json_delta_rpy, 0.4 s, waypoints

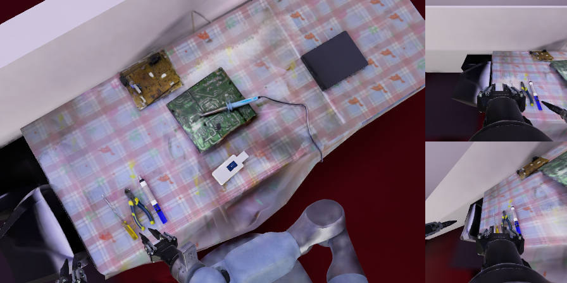R 440 127 134, 65 40 -65, -4 -83 -56, 29. L 489 327 208, 67 0 -74, 0 -100 0, 26. Camera 481 -135 1089, 10 -7 -99, -52 -86 1

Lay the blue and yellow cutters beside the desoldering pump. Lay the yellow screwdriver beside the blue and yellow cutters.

{"right": {"position": {"x": 2.2, "y": 2.2, "z": 5.0}, "rotation": {"roll": 0.6, "pitch": -0.6, "yaw": 0.0}, "grip": 0.29}, "left": {"position": {"x": 0.0, "y": 0.1, "z": 0.0}}}
